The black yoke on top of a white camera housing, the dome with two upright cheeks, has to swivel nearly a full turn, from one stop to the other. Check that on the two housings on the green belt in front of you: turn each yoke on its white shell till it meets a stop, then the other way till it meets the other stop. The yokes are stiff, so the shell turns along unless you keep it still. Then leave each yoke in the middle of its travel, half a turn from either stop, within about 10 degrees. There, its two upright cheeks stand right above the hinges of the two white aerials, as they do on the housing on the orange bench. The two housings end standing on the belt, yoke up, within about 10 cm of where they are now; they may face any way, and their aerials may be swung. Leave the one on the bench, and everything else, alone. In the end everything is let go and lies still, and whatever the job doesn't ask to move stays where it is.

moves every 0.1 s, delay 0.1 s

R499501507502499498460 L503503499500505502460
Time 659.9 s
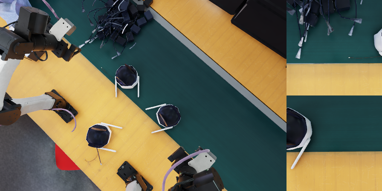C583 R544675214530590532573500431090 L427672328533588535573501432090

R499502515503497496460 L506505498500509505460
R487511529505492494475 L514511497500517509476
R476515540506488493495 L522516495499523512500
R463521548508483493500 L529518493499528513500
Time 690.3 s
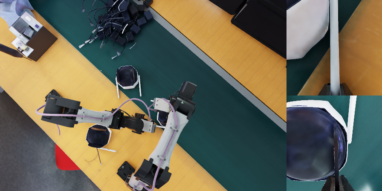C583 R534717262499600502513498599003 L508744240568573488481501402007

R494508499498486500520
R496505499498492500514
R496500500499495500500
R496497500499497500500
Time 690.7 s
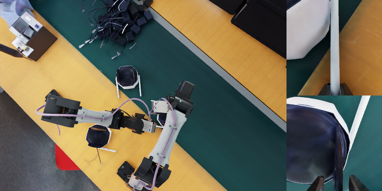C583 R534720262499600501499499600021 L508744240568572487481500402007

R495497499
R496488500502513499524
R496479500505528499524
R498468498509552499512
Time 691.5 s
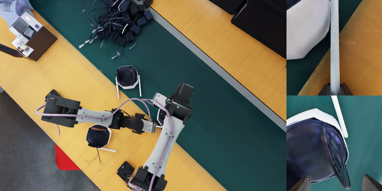C583 R532711261503600508557491581045 L508744240568572487481500402007

R502490469510591507500
R504491466510594507500
R505488468510594506500
R504487477511595506500
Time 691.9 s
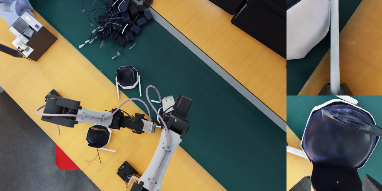C583 R530711248504600508600496500045 L509744240568572487481500402007

R504488483510595506500
R504490491510595506500
R505491496510595506500
R506491499510595506500
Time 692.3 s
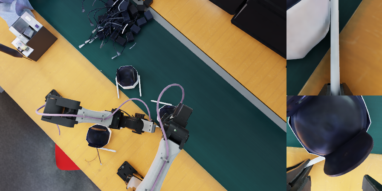C583 R529710243505600508572502430045 L509744240568572487481500402007

R506490500510595506500
R506489501509571504500
R506489501508546502500
R506489501507526500500
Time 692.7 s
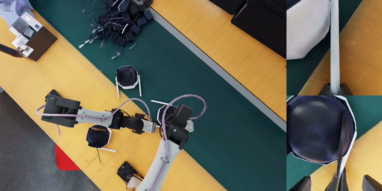C583 R529711243505600507503507400045 L509744240568572487481500402007

R505489501506515499500
R505490501505509498500
R505489501505507498500
R504491501504504498500
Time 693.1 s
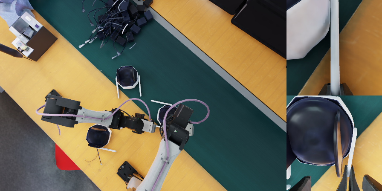C583 R530710243505599509487509401045 L509744240568572487481500402007

R503494501503502498500
R501498501
hold
hold
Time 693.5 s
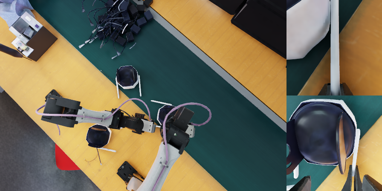C583 R531708243507599512485513402045 L509744240568572487482500402007

hold
hold
hold
hold
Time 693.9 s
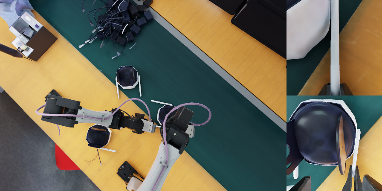C583 R530708243507599511485512402045 L509744240568572487482500402007

hold
R504512500496495502500
R508524500491489504500
R507532500489490505500
R505534500489493506500
R502521501493496504483
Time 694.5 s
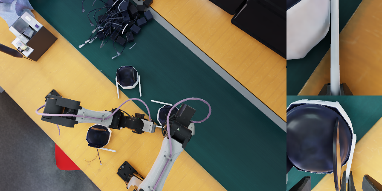C583 R532716243502600503492503400045 L508744240568572487482500402007

R502511502496497502483
R502507502498498501463
R502506502498499501471
R502505502498499501490
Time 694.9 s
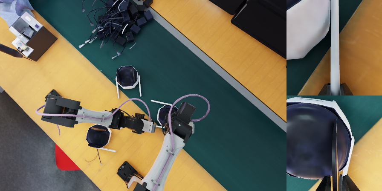C583 R531717242501600501493501400006 L508744240568572487482500402007

R503505503
R503505503
R503505503
R506505503499476501497
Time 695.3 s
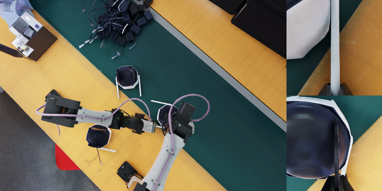C583 R531717242500600500493500400003 L508744240568572487482500402007

R509505503499453501497
R514506504499433501497
R516506506499423502497
R516506510499418502498
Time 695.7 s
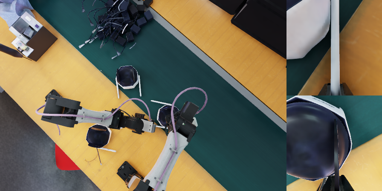C583 R535717243501600499533499406003 L508744240568572487482500402007

R515507513499415502498
R512507517499414503498
R509507519499413503498
R503507521499413503498
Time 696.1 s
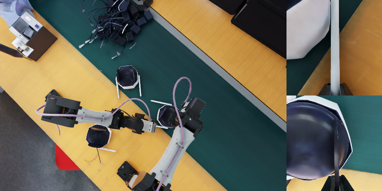C583 R541717247501600500590499457003 L509744240568572487482500402007

R499507522499413503498
R493507523499413502498
R489508523499412501498
R485508521499413501498
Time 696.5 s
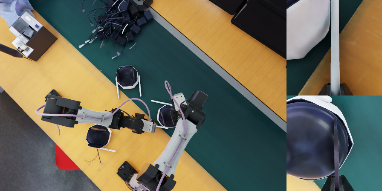C583 R543717254500600501593499536003 L509744240568572487482500402007

R482508520499415500498
R482508515498432501498
R483508511498449501498
R487507507499463501498
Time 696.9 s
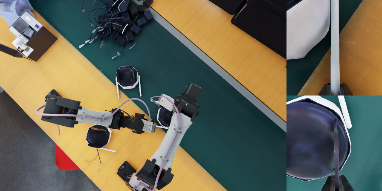C583 R538717260500600501544499590003 L509744240568572487482500402007

R489507506499471501498
R489508504499474501498
R488508504499476501498
R500500500500500500498
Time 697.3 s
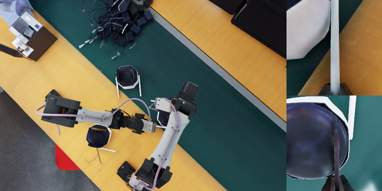C583 R536717261500600501520499598003 L509744240568572487482500402007

R500500500500500500498
hold
R498500501
R500500498499517501498
R502501495498535501498
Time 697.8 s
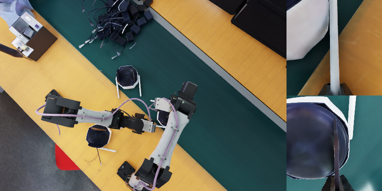C583 R536717262500600502520498598003 L509744240568572488482500402007

R508501493498556501498
R514502493499571502498
R514502489500580502498
R513502486501585502498
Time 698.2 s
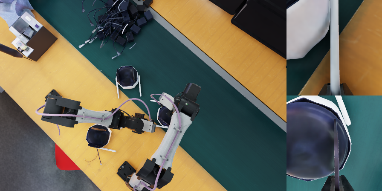C583 R540717259501600501563499578003 L508744241568572488482500402007

R508503482502588501498
R504503479502589501498
R499503479503590501498
R496503479503591501498
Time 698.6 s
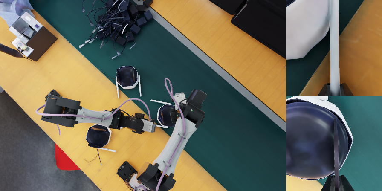C583 R542717253501600500600499508003 L508744241568572488482501402007

R490503481503591501498
R486503482503592501498
R482503486503592501498
R479503488502593501498 L501499498
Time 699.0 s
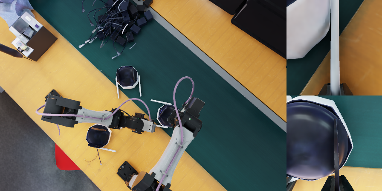C583 R538717245500600499565499424003 L508744241568573489482502402007

R473503493502586501498
R469503496501581500498
R477503499501558500498
R486502500501537501498
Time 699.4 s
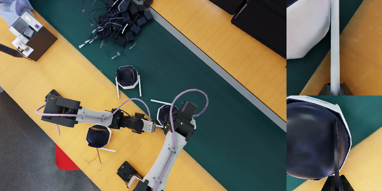C583 R531717243501600499497499400003 L508745241568573488482501402007

R493502500501520501498
R494502499501512501498
R495502499500507501498
R496502499500505501498
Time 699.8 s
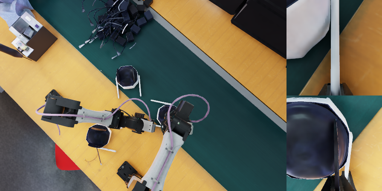C583 R530717243500600499483499402003 L508744241568573488482501402007

R496502499500504500498
R496502499500503500498
R496502499500503500518 L501499500499500499520
R496502499500503500518 L501499500499500499520
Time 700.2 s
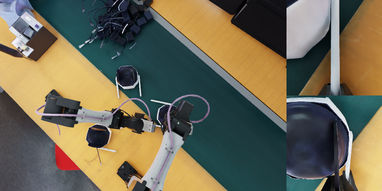C583 R530717243500600500481500402005 L508744241568573488482501402011

R496502498500502500513 L501499500500500499511
R495500497
R496499498
R497497499
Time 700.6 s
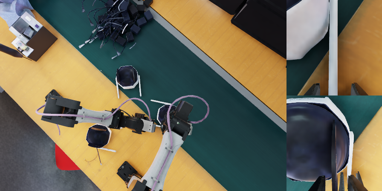C583 R530719243500600500479500402019 L509744240568572487482499402026

R499480499506500497526 L490494503502500500520
R500462499511500494526 L480487505502500500520
R500459499512499493514 L475484507502500503511
R501466498510499494500 L478479506502500504500
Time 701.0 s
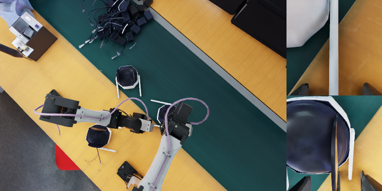C583 R529713243504600506479507402045 L504745241567574487482499402045

R500473497508499495500 L483471505502500503500
R500474497508500496500 L481468505502500503500
R499471496509500495500 L481466505
R498471496509500495500 L484465505501500501500
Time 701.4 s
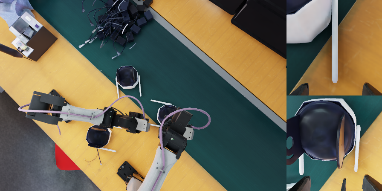C583 R529703243510598516480518404045 L501735242567573487482499402046

R498477497507500496500 L488472504501500500500
R499484498505499497500 L493477503501500499500
R500492499 L495487502
R500496500 L496492502
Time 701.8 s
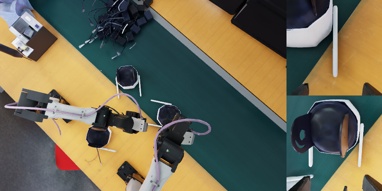C583 R528696241514596524481526405045 L499726243569572487482499402046

R501497501 L497494502
R501498501 L498494502
R501498501 L498493502
R501498501 L498493501
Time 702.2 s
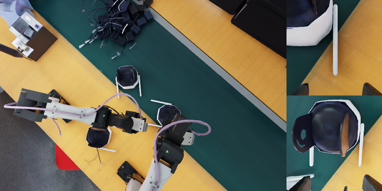C583 R528696241514596524481526405045 L498726243568572487482499402046

R501498501 L499493501
R501498501 L500495501
R500498501 L500497501
R500498501 L501498501
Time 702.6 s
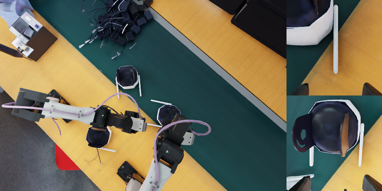C583 R528696241514596524481526405045 L498725243568572488483499402046

L501498500
L502498500
L502498500
L502497499
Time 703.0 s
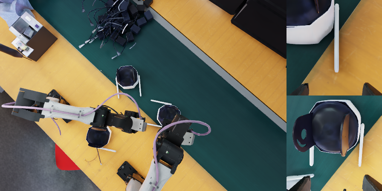C583 R528696241514596524481526405045 L497725243568573488483500402046

L502498499
L501498499
hold
hold
hold
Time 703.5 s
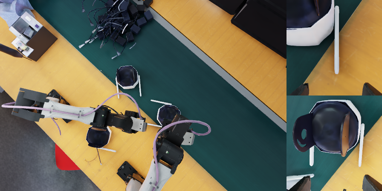C583 R528696241514596524481527405045 L498724243568572488483500402046

hold
hold
hold
hold
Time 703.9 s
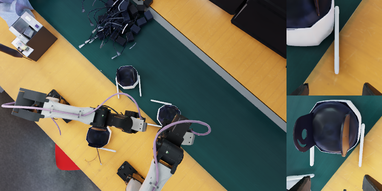C583 R528696241514596524481527405045 L498724243568572488483500402046

hold
hold
hold
hold
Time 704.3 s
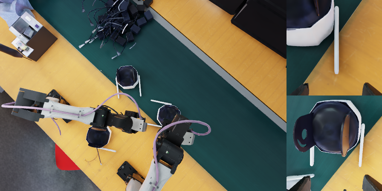C583 R528696241514596524481527405045 L498724243568572488482500402046

hold
hold
hold
hold
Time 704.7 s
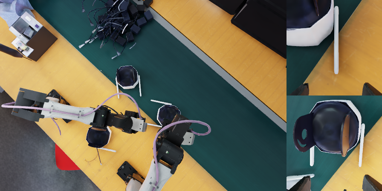C583 R528696241514596524481527405045 L498724243568572488482500402046

done
